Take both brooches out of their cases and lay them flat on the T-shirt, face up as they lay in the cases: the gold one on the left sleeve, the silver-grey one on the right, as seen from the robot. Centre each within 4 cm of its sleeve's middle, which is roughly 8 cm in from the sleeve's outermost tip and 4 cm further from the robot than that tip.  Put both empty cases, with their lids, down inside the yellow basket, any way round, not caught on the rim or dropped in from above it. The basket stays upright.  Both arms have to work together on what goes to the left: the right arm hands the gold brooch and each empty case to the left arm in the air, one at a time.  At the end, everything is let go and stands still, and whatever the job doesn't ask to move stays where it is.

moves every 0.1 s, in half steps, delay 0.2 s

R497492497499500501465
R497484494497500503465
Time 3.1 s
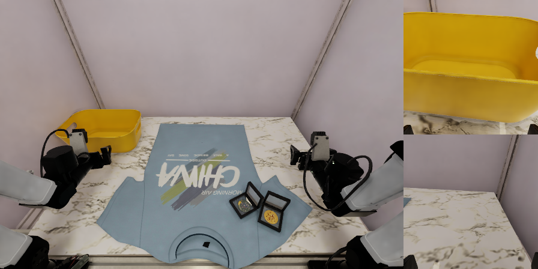C540 R603612365510508599599488491095 L394617366488524596599497513095

R487470482493498507476
R478454471491496513500
R457460446479492522500
R443478430467488529500
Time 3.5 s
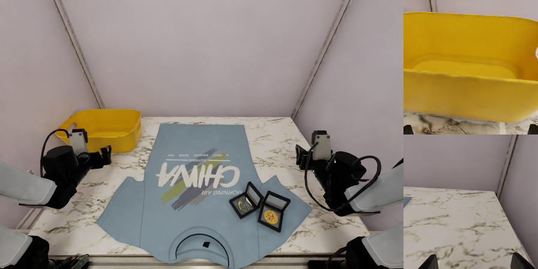C540 R603609364509509599599488492060 L394617366488524596599497513095

R435510417453488533500
R436534413444492533500
R436550410437494532500
R437554403433498530500
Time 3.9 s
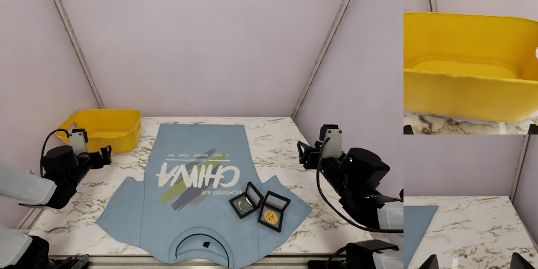C540 R593598354499513599600500501059 L394617366488524596599497513095

R443552400434502526500
R450548398436506522500
R457546397438512516500
R463542396440516512500
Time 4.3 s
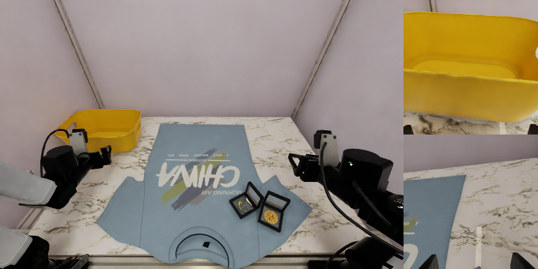C540 R579601340486536592598515508059 L394617366488524596599497513095

R467538401444522505500
R473538409446526499500
R477544413454532487500
R479544417463534479500
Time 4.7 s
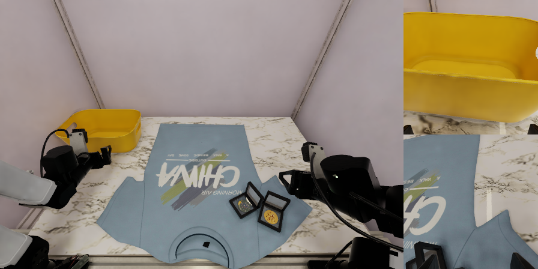C540 R567607324480561577597522507059 L394617366488524596599497513095

R481544424482532472500
R485542437498530468500
R492540456515526473500
R494536475525520479500
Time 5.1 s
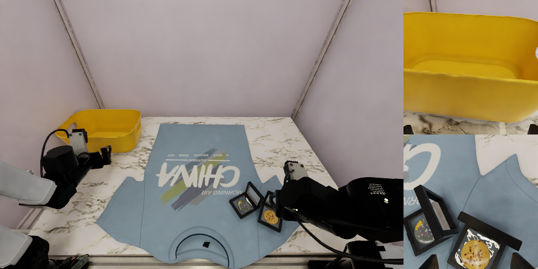C540 R559617309494578562600508499059 L394617366488524596599497513095

R497524500525516491500
R502522516524512498500
R506508522518510501500
R508500518516506501500
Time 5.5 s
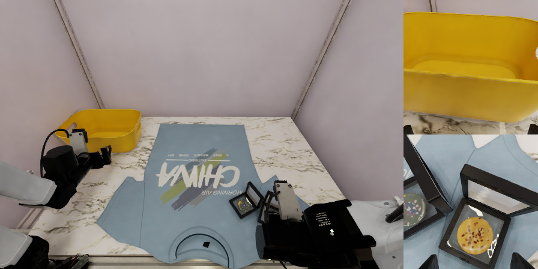C540 R556626303508576565600495494059 L394617366488524596599497513095

R503488511511504502500
R504484507507504504500
R506484505507504501500
R507484507507504501500
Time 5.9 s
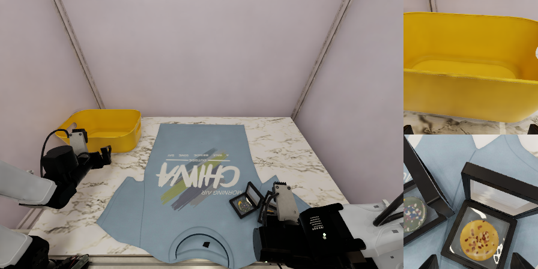C540 R556628304507574566600498492059 L394617366488524596599497513095

R509484505506504500500
R509484505506504500500
R507484507506502500500
R509484505507502498500
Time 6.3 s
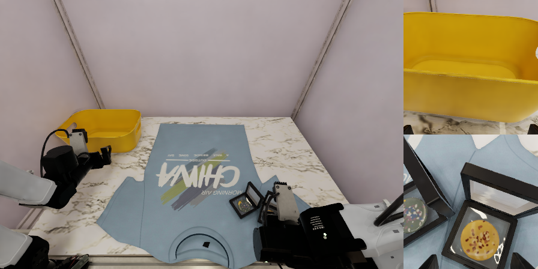C540 R555628304507574566600499491059 L394617366488524596599497513095

R509486505507502498500
R509486505506502497500
R510486507506502497500
R510486507506502497500
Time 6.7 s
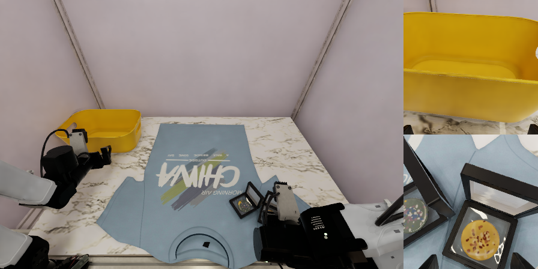C540 R555628304507574566600499491059 L394617366488524596599497513095

R509486505506502497500
R509486505506502497500
R509486505506502497500
R512494514507502496500
R518500522511504494500
R522514532512504493500
R528528540514504491500
R524534533511502491500
R512532525510498493500
R502518516508496494500
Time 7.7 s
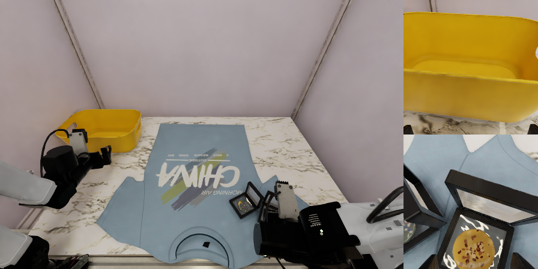C540 R558631307510573567599498487059 L394617366488524596599497513095

R500508514508498497500
R499502507503498497500
R499504499497498500500
R503504497
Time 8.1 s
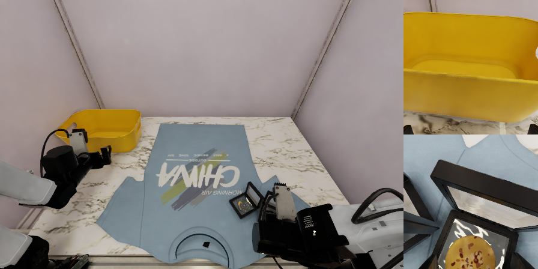C540 R558635308510573568599498488059 L394617366488524596599497513095

R504504498
R506504500
R506502500
R508502500
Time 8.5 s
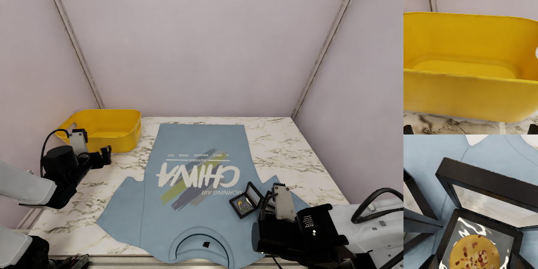C540 R558635308509573567599499488059 L394617366488524596599497513095

R508502500
R508502500
R508502500500498494500
R508502500
R508502500
R508502500
R508502500
R508502500
R507502501
R504500501
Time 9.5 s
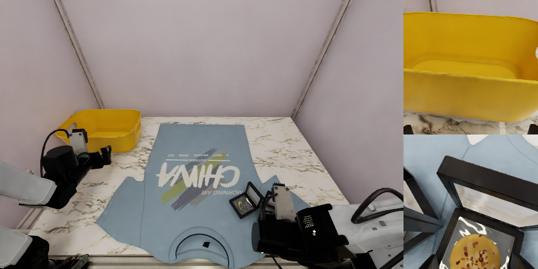C540 R558635308509574567599499489059 L394617366488524596599497513095

hold
hold
hold
R507510501500506497500
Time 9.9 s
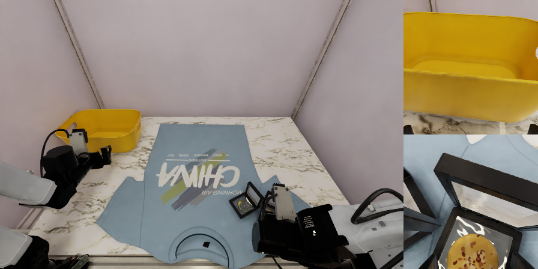C540 R558636308509574567599497490059 L394617366488524596599497513095

R514524500498512493500
R514524500498512493500
R511518500500510494500
R510512495497506497500
R508510494496506496500
R505504494496504502500
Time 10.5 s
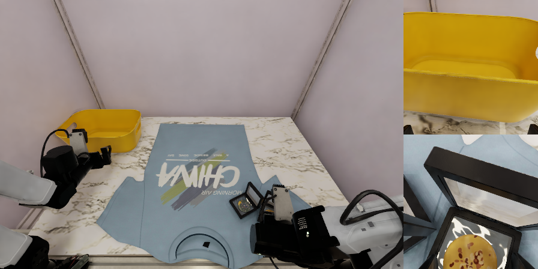C540 R559637308512572568599496487059 L394617366488524596599497513095

R501498496496504504500
R501498496496504504495
R501498496496504504495
R504500496497504503492
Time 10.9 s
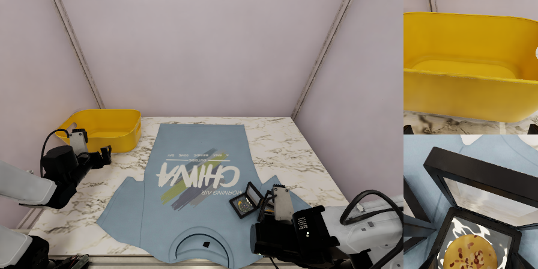C540 R559637308512572568599497486059 L394617366488524596599497513095

R504500496497504500492
R504500496497504500492
R504500496497504500492
R504492496497504500492
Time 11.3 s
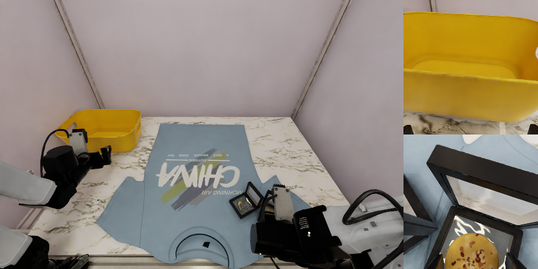C540 R558637308511573568599498486048 L394617366488524596599497513095

R506484497497502500492
R500468492497500503492
R493456488500498508495
R482434481502496516495
